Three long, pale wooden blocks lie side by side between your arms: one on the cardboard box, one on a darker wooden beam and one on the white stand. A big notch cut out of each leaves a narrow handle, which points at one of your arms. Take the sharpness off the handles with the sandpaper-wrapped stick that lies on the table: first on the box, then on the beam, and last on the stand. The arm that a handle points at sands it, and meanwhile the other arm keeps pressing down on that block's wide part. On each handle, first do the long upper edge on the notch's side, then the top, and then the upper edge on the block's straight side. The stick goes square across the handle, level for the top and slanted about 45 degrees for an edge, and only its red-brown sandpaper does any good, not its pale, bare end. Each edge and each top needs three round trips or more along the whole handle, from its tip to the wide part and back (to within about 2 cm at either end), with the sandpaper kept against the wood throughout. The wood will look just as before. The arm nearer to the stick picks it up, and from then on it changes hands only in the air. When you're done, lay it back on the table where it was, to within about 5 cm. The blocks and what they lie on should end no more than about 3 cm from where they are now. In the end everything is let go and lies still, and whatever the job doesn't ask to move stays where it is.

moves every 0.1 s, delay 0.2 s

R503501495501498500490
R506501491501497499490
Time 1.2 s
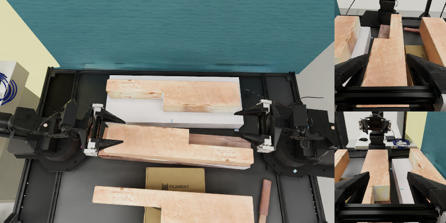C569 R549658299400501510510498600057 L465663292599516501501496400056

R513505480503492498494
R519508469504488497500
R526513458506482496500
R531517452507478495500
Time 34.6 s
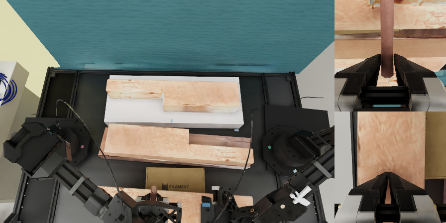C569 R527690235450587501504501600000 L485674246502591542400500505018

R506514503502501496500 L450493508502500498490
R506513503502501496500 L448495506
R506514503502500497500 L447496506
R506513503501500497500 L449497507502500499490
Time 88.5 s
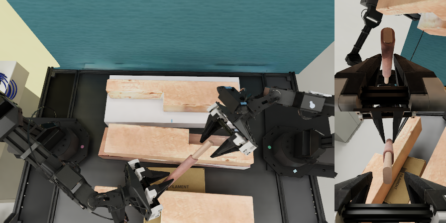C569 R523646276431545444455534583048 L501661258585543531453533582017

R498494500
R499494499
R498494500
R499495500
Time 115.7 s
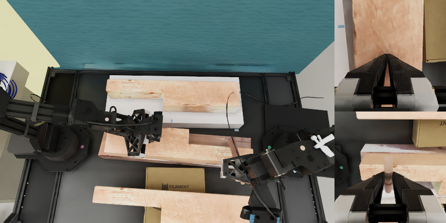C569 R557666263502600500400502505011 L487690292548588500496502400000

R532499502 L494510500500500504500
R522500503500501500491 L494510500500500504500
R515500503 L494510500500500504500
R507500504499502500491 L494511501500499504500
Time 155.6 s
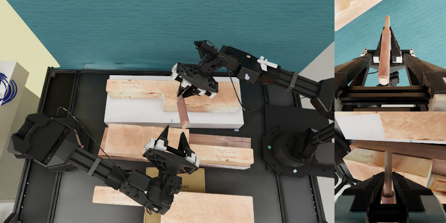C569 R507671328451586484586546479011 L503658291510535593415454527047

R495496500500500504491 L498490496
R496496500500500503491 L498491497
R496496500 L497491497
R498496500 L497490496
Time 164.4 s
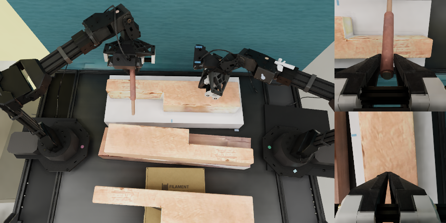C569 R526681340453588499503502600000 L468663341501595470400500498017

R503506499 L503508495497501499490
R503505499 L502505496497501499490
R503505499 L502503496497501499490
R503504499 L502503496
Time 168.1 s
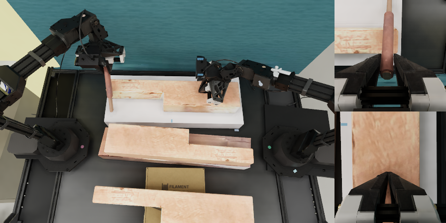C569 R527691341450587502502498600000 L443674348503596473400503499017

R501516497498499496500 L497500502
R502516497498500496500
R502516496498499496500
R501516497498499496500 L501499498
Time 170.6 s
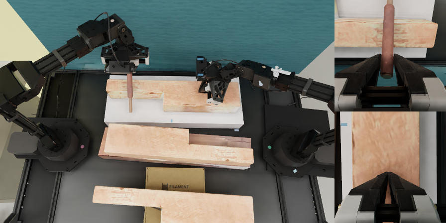C569 R527691341450587502502498600000 L468674349502599484400501498017

R502516496498499496500 L547497498
R501516497498499496500 L543497497501501500490
R502516497498499496500 L536497498
R502516497498499496500 L531497498502500500490
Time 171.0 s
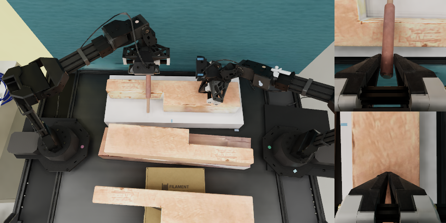C569 R527691341450587502502498600000 L484674349502599485400502498017

R501516497498499496500 L522496499503500499490
R501515497498499496500 L516495498504500499490
R502516497498499495500 L506496499505500499490
R502516497498499496500 L498496499505500499490
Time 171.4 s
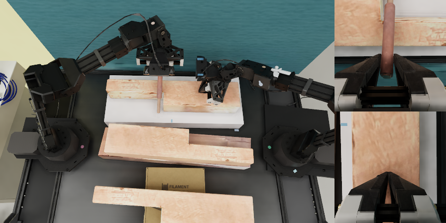C569 R527691341450587502502498600000 L492674348501599488400501499018

R501515496498499496500 L488498502504499499490
R502516497498499496500 L479498504503499499490
R502516497498499496500 L469498504
R502516497498499496500 L460496506
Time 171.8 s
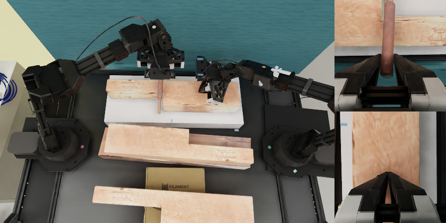C569 R527691341450587502502498600000 L490675347501600491400501500017

R502516497498499496500 L453496506503498499490
R502515497498499496500 L450497506503498499490
R502515497498499496500 L448497504
R502516497498499496500 L446498504
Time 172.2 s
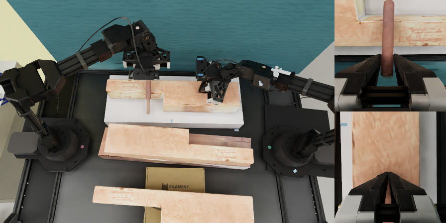C569 R527691341450587502502498600000 L476675348502600493400501499018

R502516497498499496500 L447499504502499500490
R502516497498499495500 L448499503
R502515497498499496500 L452500502
R502516497498499496500 L456501501
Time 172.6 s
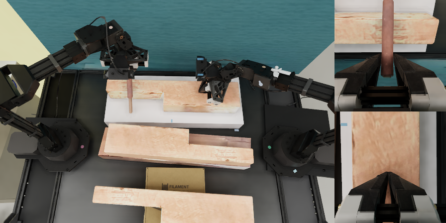C569 R527691341450587502502498600000 L458675349502600495400502499017

R502516497498499496500 L463501501501500500490
R502516497498499496500 L469502501
R502516497498499496500 L478501500502499500490
R502516497498499495500 L484501500
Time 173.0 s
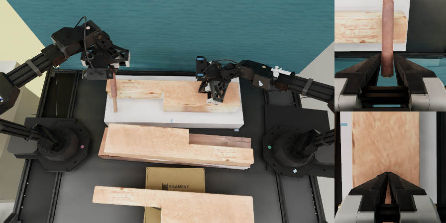C569 R527691341450587502502498600000 L445675349502600496400502500017

R501515497498499496500 L491502502502500500490
R502516497498499496500 L495504504502500500490
R502516497498499496500 L497504504
R502516496498499496500 L497504503
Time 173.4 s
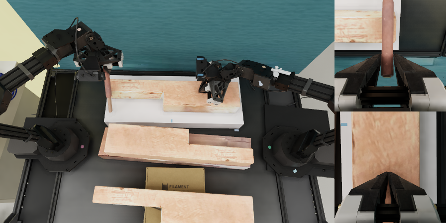C569 R527691341450587502502498600000 L442675349503600498400503499017

R502516497498499496500 L497504503
R502515497498499496500 L497504503
R502516497498499496500 L497504503
R501516497498499496500 L497503502
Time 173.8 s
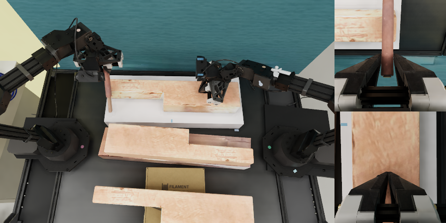C569 R527691341450587502502498600000 L442675349504600499400504499017

R502516497498499496500 L497503502
R502516497498499496500 L498503501
R502516497498499495500 L499502501
R501515497498499496500 L499502501
R502516497498499496500
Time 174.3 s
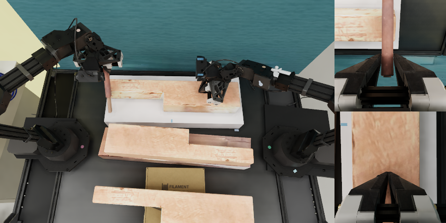C569 R527691341450587502502498600000 L442676350503600499400503499017

R502516496498499496500
R502516497498499496500
R501515497498499496500
R502516497498499495500
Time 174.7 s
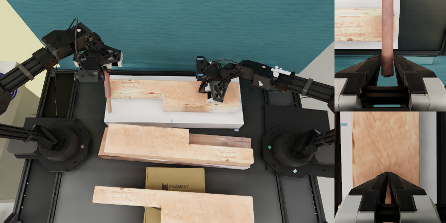C569 R527691341450587502501498600000 L441676350503600499400503499017

R502516497498499496500
R502516497498499496500
R502516497498499496500
R501515496498499496500
R502516497498499496500
R502516496498499496500
R502516497498499495500
R501516497498499496500
R501515497498499496500 L503498499506500500490
R502516497498499496500 L506496498511500500490
R502516497498499496500 L515498499510500500490
R502516497498499496500 L523499502507501499490
R502516497498499495500 L534499500504501499490
R502516497498499495500 L543496498503501498490
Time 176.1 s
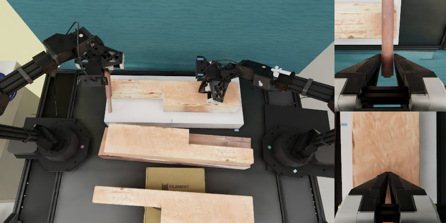C569 R527691341450587502501498600000 L444676350501600508400501499018

R502516497498499496500 L552494497502501498490
R501516497498499496500 L554494497502501498490
R502516497498499496500 L556494497502501498490
R502516496498499496500 L557493496502501498490
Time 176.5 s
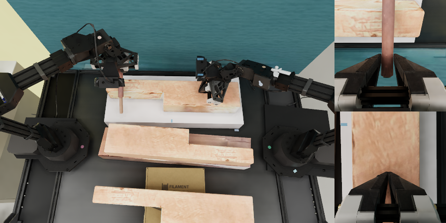C569 R527691341450587502501498600000 L459677351500599510400500499018

R501516497498499496500 L556492495503501498490
R502516497498499495500 L554491494503501498490
R502516497498499496500 L550491494502501498490
R501516496498499496500 L546491493502501498490
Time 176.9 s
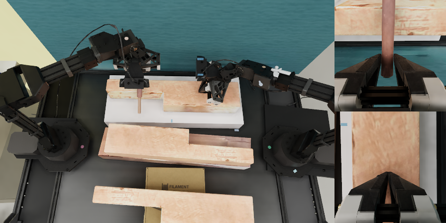C569 R527691341450587502501498600000 L477677351500599512400500499018

R501515497498499496500 L538491494502500498490
R502515497498499496500 L532491494502500497490
R502516497498499496500 L523489494504501497490
R502516497498499495500 L515489494505501497490
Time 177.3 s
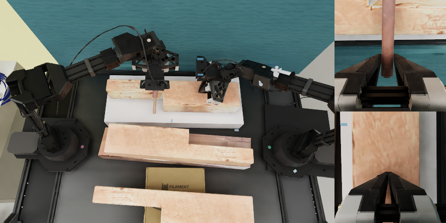C569 R527691341450587502501498600000 L489677351499599514400499499017

R502516497498499496500 L504491494505501497490
R502516497498499496500 L497490495505500497490
R501515497498499496500 L485492497504500497490
R502516497498499496500 L476493498503500497490
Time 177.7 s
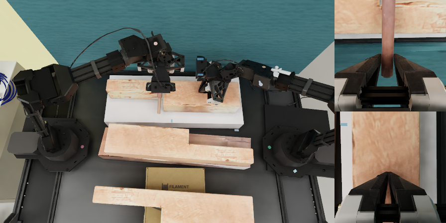C569 R527691341450587502501498600000 L491677351500598518400500499018

R502516496498499496500 L466492499502500497490
R502516496498499495500 L459491500502500497490
R502516497498499496500 L452491501502500498490
R502516497498499496500 L450491500503500497490
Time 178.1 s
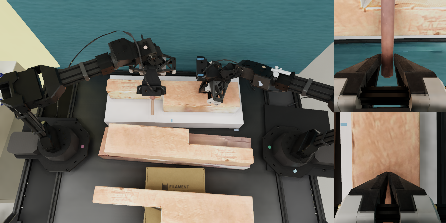C569 R527691341450587502501498600000 L481678350499598520400500499018

R501516497498499496500 L449492499503500497490
R502516496498499496500 L449493499503500497490
R502516497498499496500 L451494498502501498490
R502516497498499496500 L453496498
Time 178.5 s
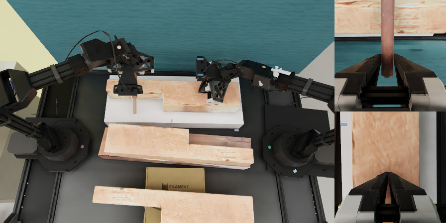C569 R527691341450587502501498600000 L463677351500597522400500499018

R502516497498499496500 L459496498502500498490
R502515497498499496500 L463497498502500498490
R502516497498499495500 L472498498503500498490
R501516497498499496500 L478498499503500498490
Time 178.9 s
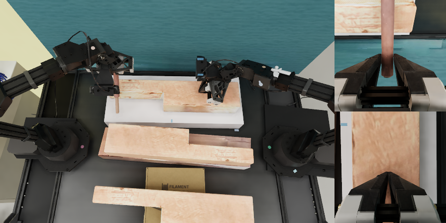C569 R527691341450587502501498600000 L447677351501597524400501500017

R502516497498499496500 L489497498504501499490
R502516497498499496500 L495496498505500499490
R502516497498499496500 L507498497504501499490
R502516497498499496500 L514499499504501499490
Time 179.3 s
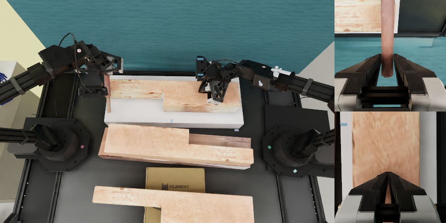C569 R527691341450587502501498600000 L441676351501596527400501499017

R502516497498499495500 L526499498503501499490
R502515498498499496500 L535497497503501498490
R502516496498499496500 L544495497503501498490
R501516497498499496500 L549494497503501498490
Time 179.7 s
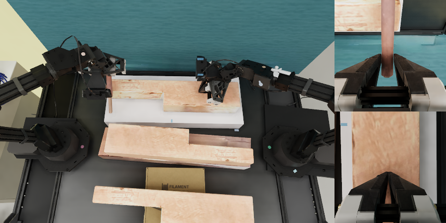C569 R527691341450587502501498600000 L447677351500595530400500499018

R501516497498499496500 L554495498502501498490
R502516497498499495500 L556495497502501498490
R502516497498499496500 L557494497503501498490
R502516497498499496500 L557493496503501498490
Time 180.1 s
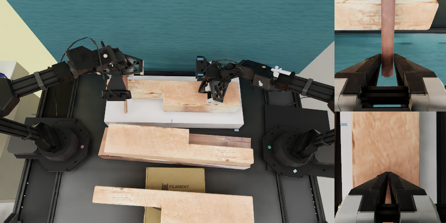C569 R527691341450587502501498600000 L463677351500595532400500499018

R501515497498499496500 L554493496503501498490
R501516497498499496500 L551493495502501498490
R502516497498499496500 L545491495502501497490
R502516497498499495500 L540490494502500497490
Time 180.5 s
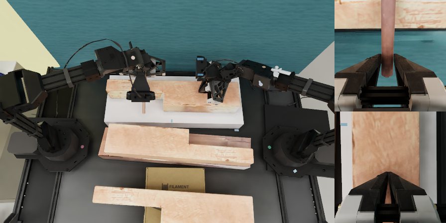C569 R527691341450587502501498600000 L481677351499594535400500499018

R502516497498499495500 L531491494503500497490
R502516497498499496500 L524492494504501498490
R501516497498499496500 L513490495505501497490
R502516497498500496500 L506489494506501497490
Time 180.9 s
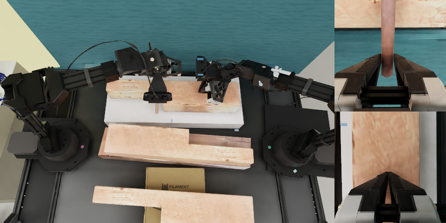C569 R527691341450587502501498600000 L491677351499593537400499499018

R502516497498499496500 L495491495505501497490
R501516497498499496500 L486494496504501497490
R502516496498499495500 L475493498503500497490
R502515497498499496500 L468492499503500497490
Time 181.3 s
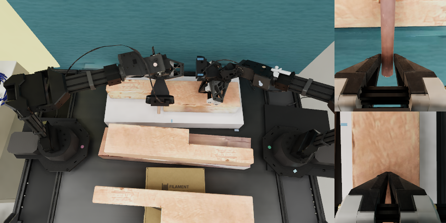C569 R527691341450587502501498600000 L490678351499591542400499500018

R501516496498499496500 L459491501503499497490
R502516497498499496500 L453491501503499497490
R502516497498499495500 L450491501503500497490
R502516497498499495500 L448493500503500497490
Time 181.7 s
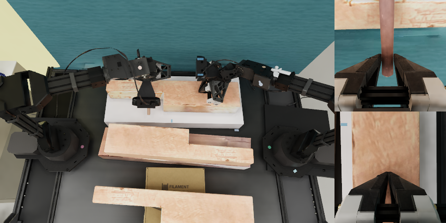C569 R527691341450587502501498600000 L476678351499590544400499500018

R502516497498499496500 L449494499503501497490
R501515497498499496500 L450495500503500498490
R502517496498499495500 L454495499502500498490
R502516497498499496500 L457497499502500498490
